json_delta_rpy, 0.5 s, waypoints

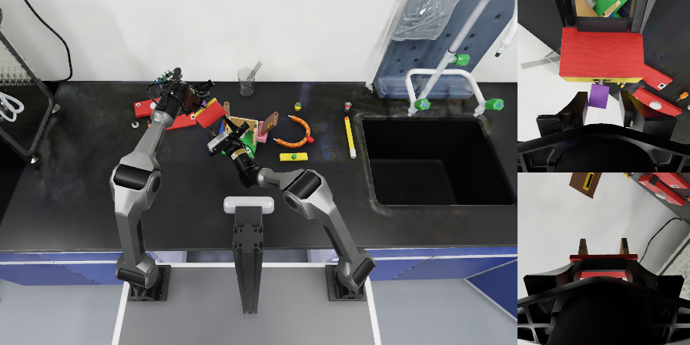R 476 103 189, 85 52 8, -44 79 -43, 58. L 528 164 242, 59 -11 -80, -46 77 -44, 39. Camera -199 -12 1038, 50 -2 -87, -1 -100 2

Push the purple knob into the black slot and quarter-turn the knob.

{"right": {"rotation": {"roll": -0.3, "pitch": 0.2, "yaw": -0.2}, "grip": 0.19}, "left": {"position": {"x": 0.9, "y": -1.0, "z": -0.2}, "rotation": {"roll": -0.4, "pitch": -1.0, "yaw": 0.1}, "grip": 0.00}}
